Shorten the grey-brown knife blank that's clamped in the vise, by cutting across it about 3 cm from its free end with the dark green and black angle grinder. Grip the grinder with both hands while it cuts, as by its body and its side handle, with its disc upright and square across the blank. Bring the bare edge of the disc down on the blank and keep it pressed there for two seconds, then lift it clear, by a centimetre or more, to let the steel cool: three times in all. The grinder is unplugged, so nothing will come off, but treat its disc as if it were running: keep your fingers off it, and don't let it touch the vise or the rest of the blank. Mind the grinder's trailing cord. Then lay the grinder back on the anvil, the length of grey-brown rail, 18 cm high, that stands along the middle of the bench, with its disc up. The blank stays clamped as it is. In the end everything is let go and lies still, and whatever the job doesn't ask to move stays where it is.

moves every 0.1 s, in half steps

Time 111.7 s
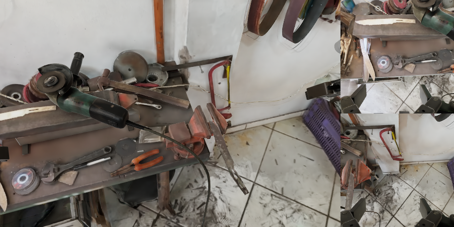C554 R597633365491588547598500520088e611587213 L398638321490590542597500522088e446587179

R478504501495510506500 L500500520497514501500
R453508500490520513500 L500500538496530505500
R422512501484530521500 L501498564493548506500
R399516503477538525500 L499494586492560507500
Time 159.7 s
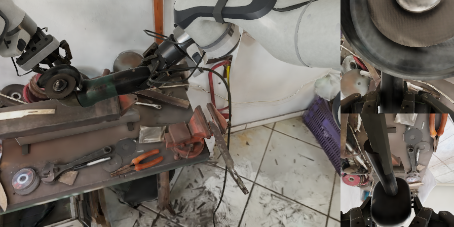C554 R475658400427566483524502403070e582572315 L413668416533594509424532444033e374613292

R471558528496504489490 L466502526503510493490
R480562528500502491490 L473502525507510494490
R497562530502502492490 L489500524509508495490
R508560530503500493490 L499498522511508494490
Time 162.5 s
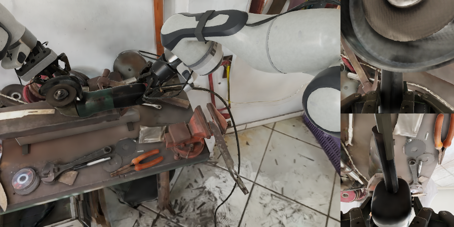C554 R471679401430569481524498403070e577579324 L408681417536593504424532444033e375619295

R502506519 L501502516513506501490
R502506519 L501502516513506501490
R502506519 L501502516513506501490
R502506519 L501502516513506501490
R502506519 L501502516513506501490
R503506517 L501502516513506501490
R503506517 L501502516513506501490
R503506517 L501502516513506501490
R503506517 L501502516513506501490
R505504518503504499518 L501500516513506501537
R507502519503504499518 L501498516513506501537
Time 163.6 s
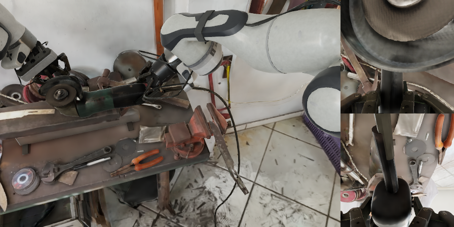C554 R471679401430569482524499403070e577579324 L408681417536593504424532444033e375619295

R515490520503504499518 L496482514513506501537
R522476515500502500512 L496468509511506501530
R542444504 L496432498508508502518
R563416503494498499500 L497398492506510501506
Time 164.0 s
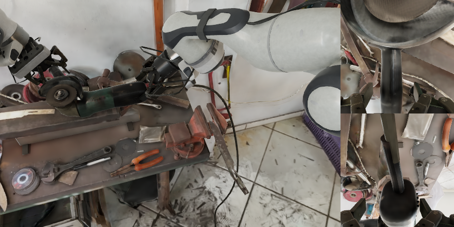C554 R473677407430570486521502402088e578579324 L403677420536593509425535444070e375618294

R583386502493496501500 L492368483504512502500
R597366497491498500500 L491350478502512501500
R577394486492498498500 L502390481502510501500e525442494
R548432468490498498500 L517436488502510501500e519460498
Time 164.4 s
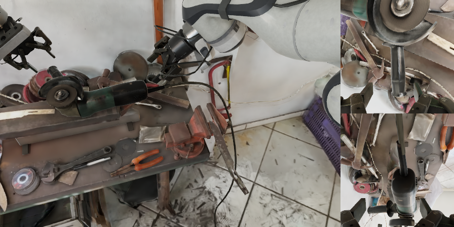C554 R484661413429569488522505403088e583575320 L397658418536593510425535444070e377612294

R521470455488498497500 L528480491501510503500
R508494451486498496500 L533506491500512500500
R508500451485498495500 L535512492498512499500
R507498452486498496500 L533510491499512497500
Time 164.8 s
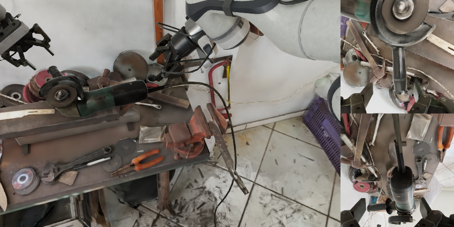C554 R485660411429569486522503403088e584573319 L398656418535593510424535446070e378609294

R507492461488500497500 L528504493500508500500
R508490473495500497500 L519500493
R508488484 L510500494
R505492494 L503498495
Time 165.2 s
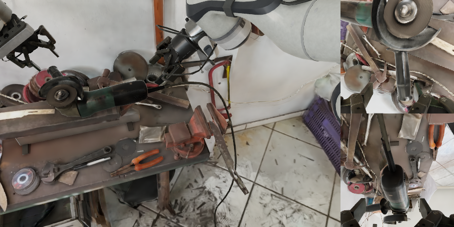C554 R486659407430569483523500403088e584572317 L401657418536593508422535448070e379609294

R503498499 L499496497
L496494498
R498504504 L496494498
R496504505 L498496499
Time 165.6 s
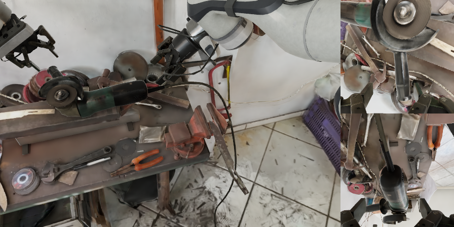C554 R487659407430570484522499403088e585571316 L401657417535593508422534448070e378609294

R496502505
R496502505
R496502505 L503500504
R496502505 L503500504
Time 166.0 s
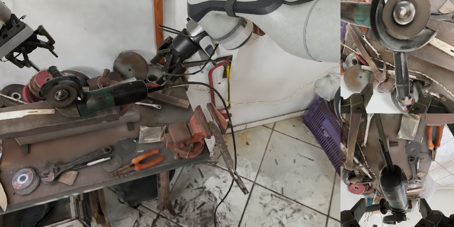C554 R487659407430570483522499403088e585571316 L401657417535593509422534448070e378609293

R496502505
R496502505
R496502505
R496502505
R496500505
R495500506
R495498506
R495498506
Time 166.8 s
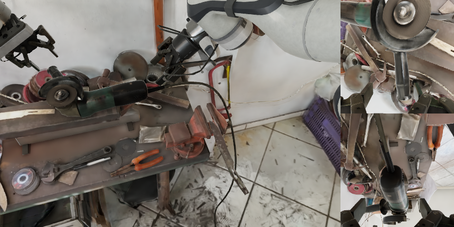C554 R487659407430570483522499403088e585572316 L401657417535593509422534448070e378609293

R496498505
R496498503
hold
hold
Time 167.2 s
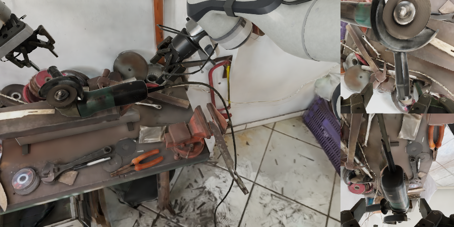C554 R486659407430570484523500403088e584572316 L401657417535593509422534448070e378609293

done
